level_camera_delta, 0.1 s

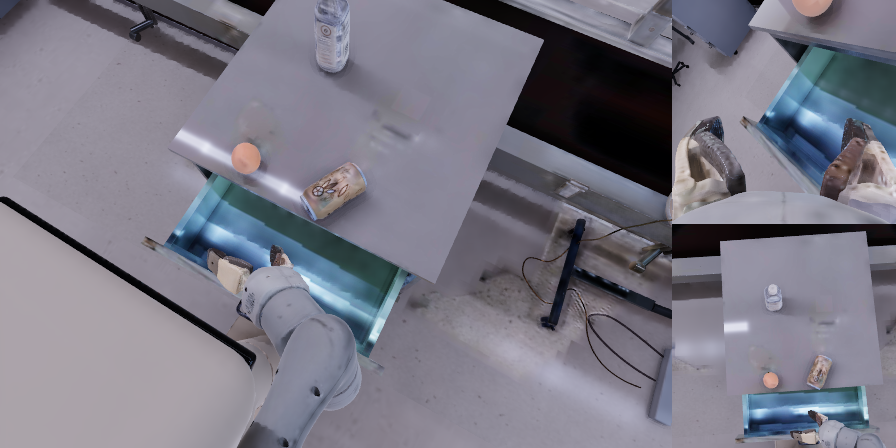R -159 615 133, -55 52 65, 79 58 21, 96. Camera 657, 0 96 29, 100 0 0

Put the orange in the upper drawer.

R495484532505491483508
